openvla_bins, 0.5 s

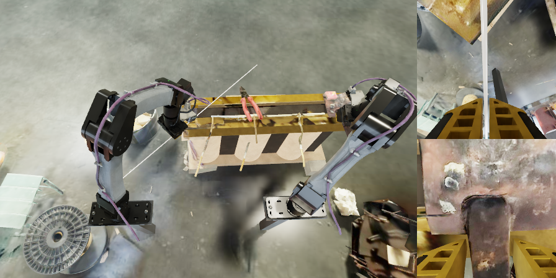R 572 -88 989, -1 16 99, 100 -1 2, 41. L -135 -17 921, -6 55 83, 71 61 -35, 3. Camera 854, 1 -45 -89

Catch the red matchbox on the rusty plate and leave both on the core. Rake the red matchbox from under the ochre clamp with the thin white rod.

129 128 129 129 129 129 0 128 128 128 129 128 128 0
